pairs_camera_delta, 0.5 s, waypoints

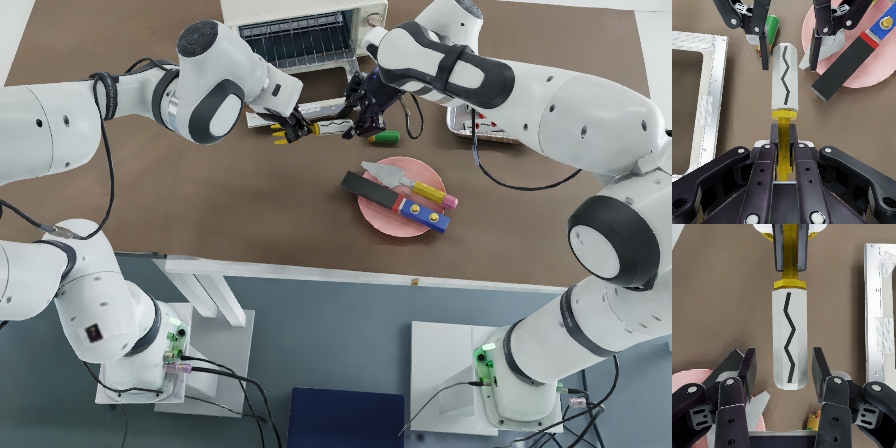R 19 -203 1120, -56 45 70, -25 -89 37, 46. L -63 -194 1098, 41 23 88, 27 89 -36, 12. Camera 1111, 2 -38 -92

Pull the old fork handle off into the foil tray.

R: position x=-4 y=-3 z=+3 rotation rx=+0.3 ry=-0.4 rz=-0.1 grip=+1 | L: rotation rx=+0.1 ry=+0.1 rz=+0.0 grip=-12
